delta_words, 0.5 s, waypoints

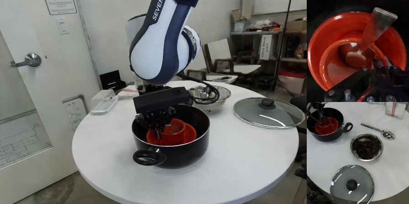R -20 330 458, 4 100 0, -98 4 -20, 5. Camera 400, -5 42 91, 99 12 0

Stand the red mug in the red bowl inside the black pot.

R up 1 open 34
